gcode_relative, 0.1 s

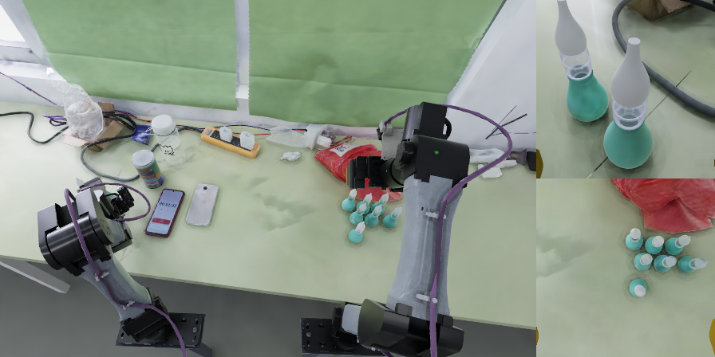R 276 -272 323, 48 2 -88, 0 -100 -2, 93. L 353 480 60, 73 55 -40, 61 -80 1, 92. Camera -114 -37 871, 57 1 -82, 3 -100 1

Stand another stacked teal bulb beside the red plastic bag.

T2 G91 G1 X3.9 Y2.7 Z-4.2 A0.0 B0.0 C0.0 S92.8
